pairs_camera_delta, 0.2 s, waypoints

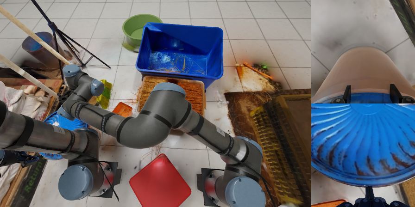R -458 50 821, -21 67 71, -78 -56 30, 0. L -661 282 716, 20 24 95, -78 -54 30, 60. Camera 1015, -3 -45 -89

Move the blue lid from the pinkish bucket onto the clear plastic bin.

R: position x=-2 y=+2 z=-2 rotation rx=-0.1 ry=+0.0 rz=-0.2 | L: position x=+4 y=-3 z=+1 rotation rx=+0.1 ry=+0.3 rz=-0.2 grip=-1
